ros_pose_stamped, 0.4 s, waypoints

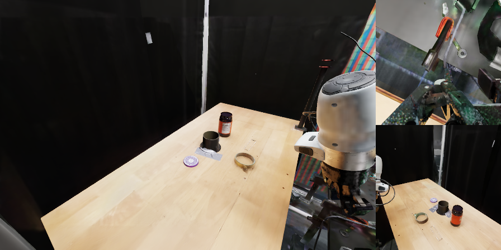R 205 193 84, -30 -19 -94, -51 86 -1, 40. Camera 343 647 469, 58 -66 -49, -75 -66 -1
pose: {position: {x: 0.2052, y: 0.1932, z: 0.0841}, orientation: {x: 0.260, y: -0.949, z: 0.054, w: 0.171}}
gripper: {position: 0.0400}

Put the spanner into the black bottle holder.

pose: {position: {x: 0.1932, y: 0.2030, z: 0.0886}, orientation: {x: 0.273, y: -0.946, z: 0.048, w: 0.167}}
gripper: {position: 0.0396}
